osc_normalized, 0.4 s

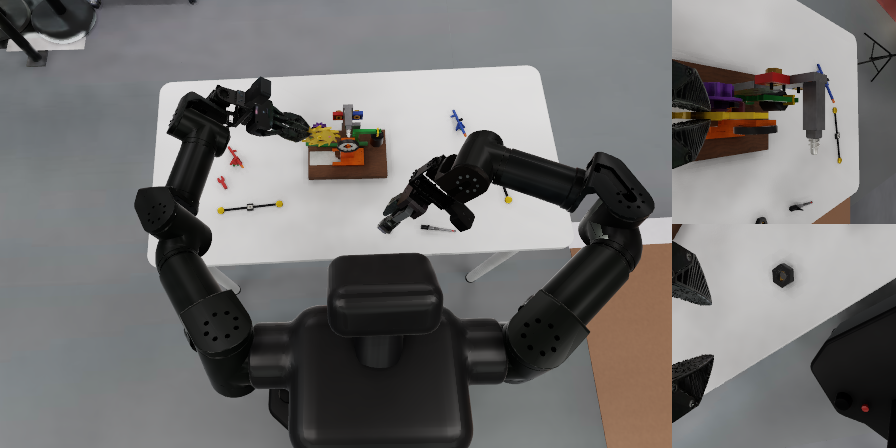R 337 -57 130, -10 49 -86, -84 43 34, 44. L 577 130 159, 0 -81 -59, -100 0 0, 6. Camera -24 57 1250, 30 0 -95, -2 -100 -1

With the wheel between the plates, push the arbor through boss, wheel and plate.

[0.056, -0.610, -0.300, -0.853, -0.174, 0.533, 0.06, 0.000, 0.000, 0.000, 0.000, 0.000, 0.000, 1.00]
